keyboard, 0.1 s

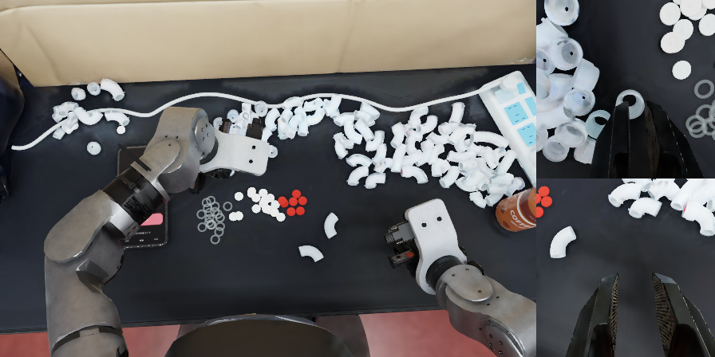R 186 696 93, -24 78 58, 93 1 36, 23. L -67 744 193, 22 97 -5, -16 -1 -99, 9. Camera 766, 0 97 24, 100 1 0

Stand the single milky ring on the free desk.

R> x1 L> x1
